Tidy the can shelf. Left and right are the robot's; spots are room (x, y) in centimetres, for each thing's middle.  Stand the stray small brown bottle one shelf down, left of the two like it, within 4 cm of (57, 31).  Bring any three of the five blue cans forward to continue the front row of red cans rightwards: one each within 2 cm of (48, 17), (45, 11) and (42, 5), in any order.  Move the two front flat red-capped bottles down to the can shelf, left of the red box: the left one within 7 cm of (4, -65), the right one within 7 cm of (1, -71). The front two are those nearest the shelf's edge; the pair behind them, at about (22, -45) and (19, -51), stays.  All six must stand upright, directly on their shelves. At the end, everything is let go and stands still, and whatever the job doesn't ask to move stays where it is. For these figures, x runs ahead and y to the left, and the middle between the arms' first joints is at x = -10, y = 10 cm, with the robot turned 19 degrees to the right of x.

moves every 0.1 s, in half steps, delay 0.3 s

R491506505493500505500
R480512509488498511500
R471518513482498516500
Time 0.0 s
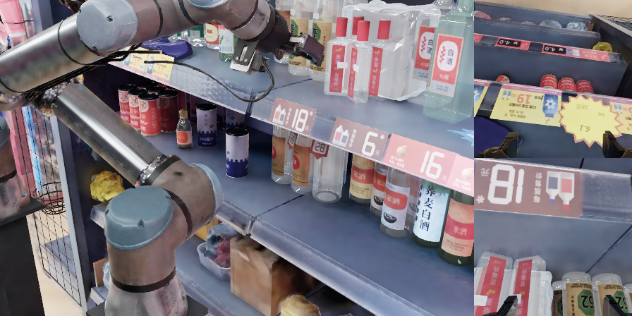C523 R533557504558552562427501568087 L398556623535587536426503567088

R467520514480498517500
R464518515479498519500
R462518515479500519500
R460518516479500519500
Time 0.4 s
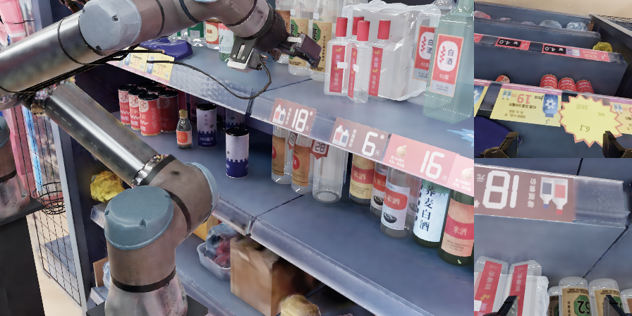C523 R530559505556557561426501567087 L398556623535587536426503567088

R459518515479502519500
R466516513482502516500
R464514512483504514500
R463514511486504514500
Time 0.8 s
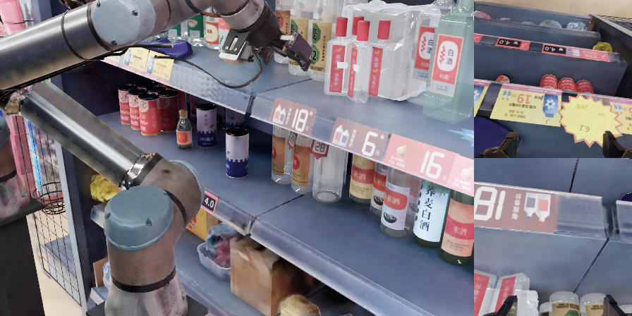C523 R526561507550566556426500567087 L398556623535587536426503567088

R460514511486506514500
R457514511486508514500
R460512511486508514500
R460510508488510511500
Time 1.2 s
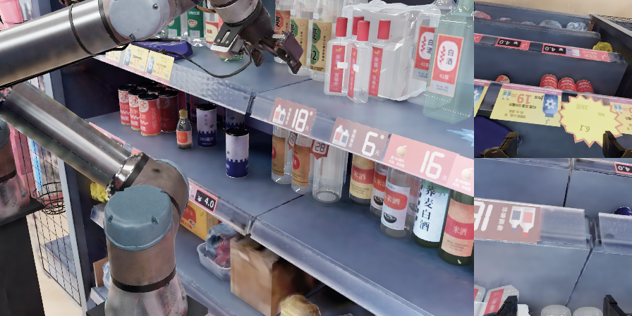C523 R521563508546573550426500568087 L398556623535587536426503567088

R458508507490512509500
R455508504491514508500
R453508503492516506500
R458506504493516505500
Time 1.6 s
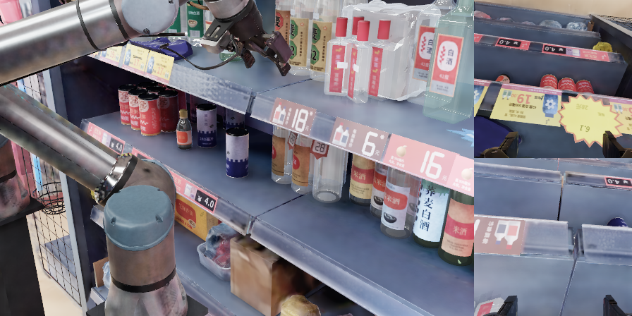C523 R516565510543579544429500570087 L398556623535587536426503567088

R457504501497520503500
R459500500500522500500
R460500498501522498500
R460500495503522497500
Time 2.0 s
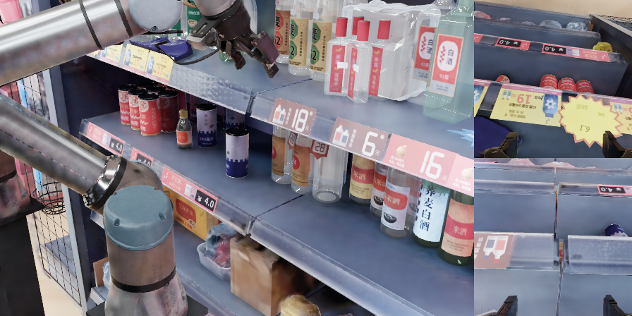C523 R511566510543581539433500574087 L398556623535587536426503567088

R463500495503522497500
R470498496503518497500
R474498494504518495500
R477496494504516493500
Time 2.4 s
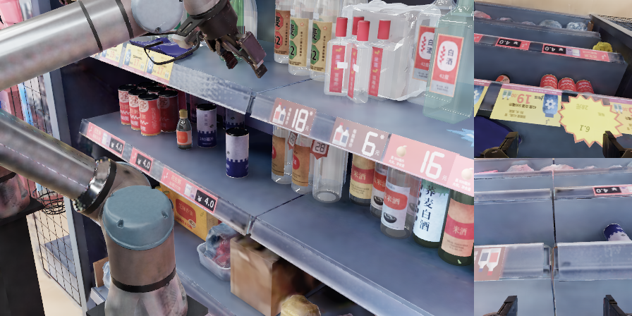C523 R506566510547581535440500580087 L398556623535587536426503567088

R478496492504516493500
R480496493505516491500
R480496493505516491500
R482496493504514493500
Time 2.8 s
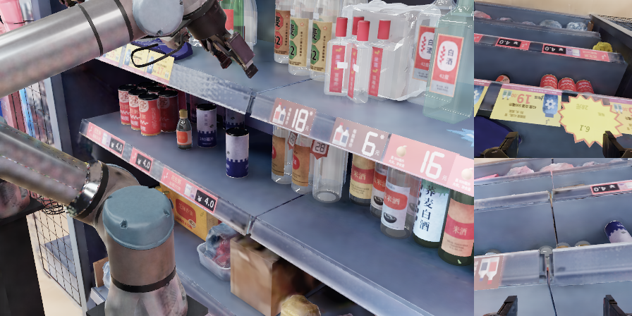C523 R502566509551580532447500585087 L398556623535587536426503567088

R484496494505514494500
R487496494504510495500
R488496495504510495500
R491496495502510494500
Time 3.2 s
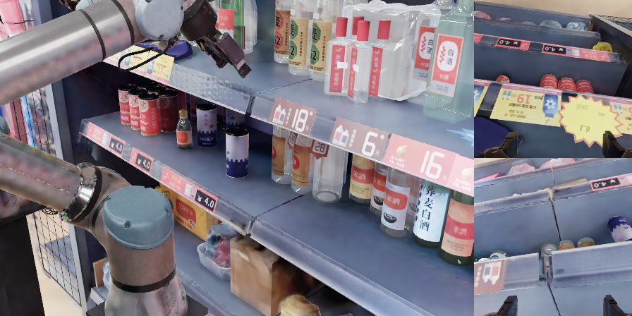C523 R500565508555578530452501588087 L398556623535587536426503567088

R491496495502510494500
R491498495502508494500
R493500496502508494500
R493500496502508494500
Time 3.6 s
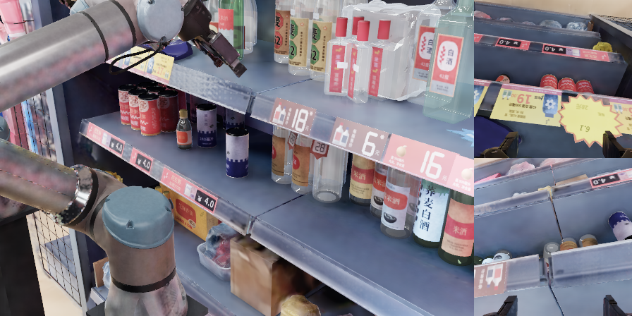C523 R498564508558576529456500590087 L398556623535587536426503567088

R494500498502508494500
R494498498501508496500
R494498498501506496500
R494498498501506496500
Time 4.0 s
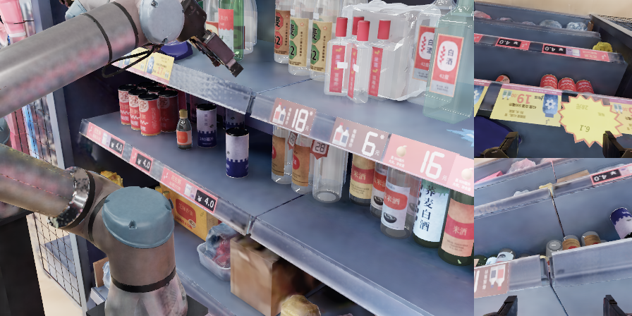C523 R497564507561574527459500591087 L398556623535587536426503567088

R493498496501506496500
R494500495501506496500
R494500495503508497500
R495500496503508497500
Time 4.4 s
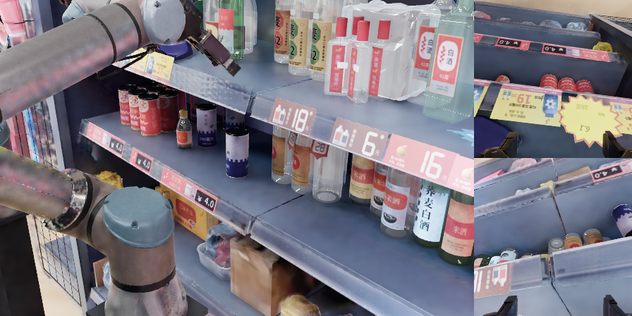C523 R497564507564573526462500592087 L398556623535587536426503567088

R497500497503506497500
hold
hold
hold
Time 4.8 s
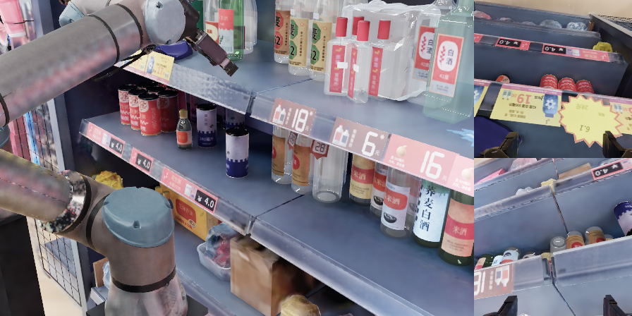C523 R496563506566571525465500594087 L398556623535587536426503567088

hold
hold
hold
R498502506
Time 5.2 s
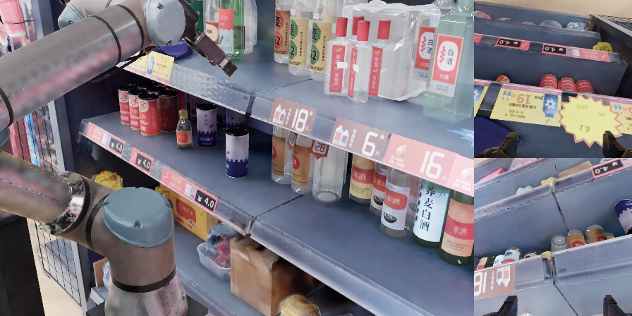C523 R496563506567571524466500594087 L398556623535587536426503567088

R491510521500494500500
R480520543498490499500
R462534567498484499500
R442550592498478496500
R415564611499472494500
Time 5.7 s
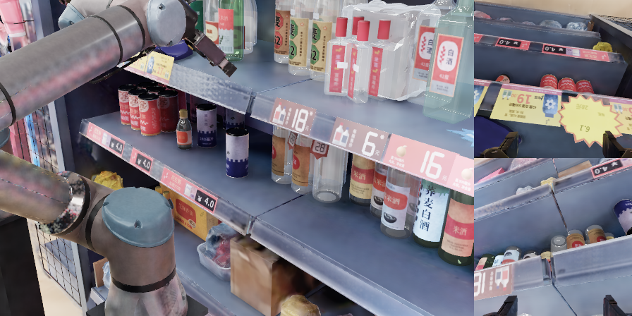C523 R495564507566571525465500594087 L398556623535587536426503567088

R386576624501466493500
R355588627502462491500
R327596621503458490500
R304600608505456488500
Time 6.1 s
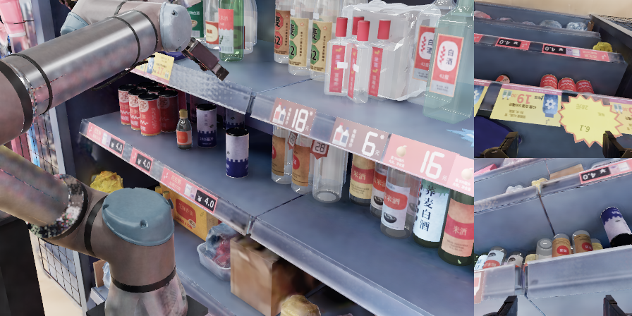C523 R489569517565570530458501591087 L398556623535587536426503567088

R289602588506456489500
R284598562509458489500
R292590540510460491500
R310580519510464491500
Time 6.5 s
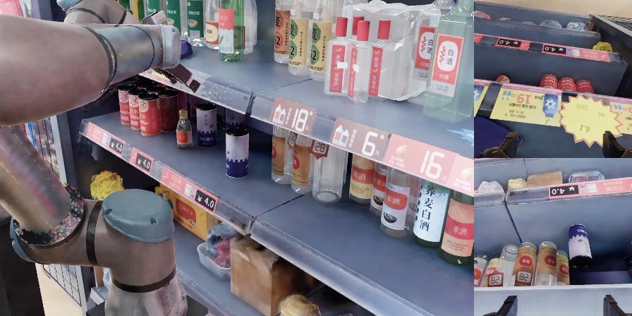C523 R470580532562567541443502582087 L398556623535587536426503567088

R343566505509470492500
R383548497507478495500
R424532494505486497500
R457518495504492498500
